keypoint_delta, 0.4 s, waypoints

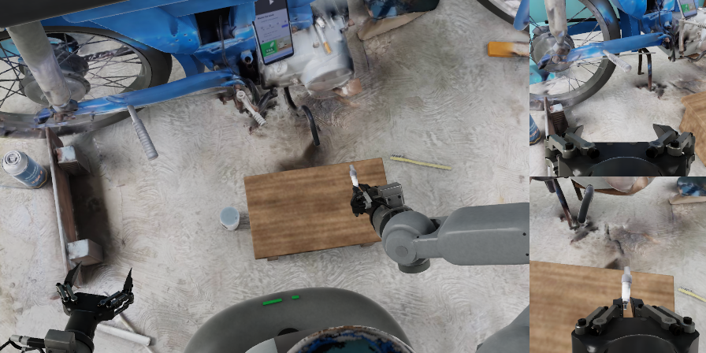R 211 1244 334, -17 82 55, 96 0 28, 11. L -308 1102 135, 8 59 81, 99 3 -12, 97. Camera 1483, 0 96 28, 100 0 0

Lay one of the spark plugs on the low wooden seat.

R499550495513500504492499497
